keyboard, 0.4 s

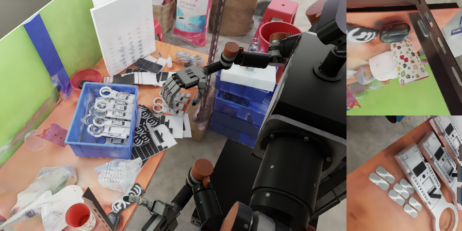R 61 1013 834, -4 99 -15, 100 3 -9, 88, tips -101 -50 144, -131 -157 145, -102 -172 142, -74 -188 139. L -167 891 237, -84 33 42, -33 30 -90, 144, tips -105 35 147, -157 204 127, -127 222 126, -95 234 127. Camera 1039, 0 80 59, 100 0 0

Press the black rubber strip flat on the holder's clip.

R> f3 s1 z3
